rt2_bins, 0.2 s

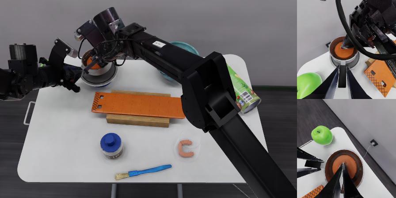R 503 148 94, 36 56 -74, 81 -58 -4, 0. L 456 195 91, 61 -56 -56, -67 -74 0, 16. Camera -33 -27 708, 53 1 -85, 0 -100 -1

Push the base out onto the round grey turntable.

0 128 128 122 128 128 128 255 128 128 128 128 128 128 255
